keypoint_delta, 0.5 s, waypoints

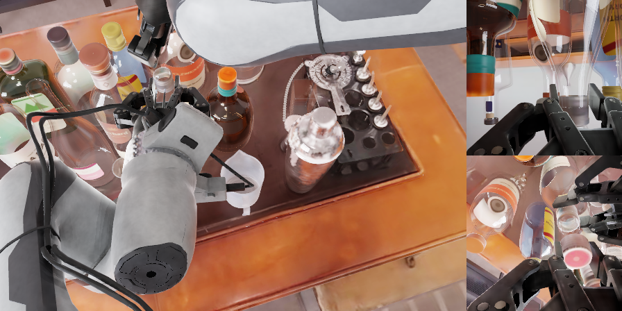R -109 469 381, -27 96 11, -36 0 -93, 31. L -109 554 380, -9 41 91, -100 -1 -9, 36. Camera 761, 0 91 42, 100 0 0

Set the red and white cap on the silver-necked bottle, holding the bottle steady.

R499510501489501471511501529 L499500500536500503464499497
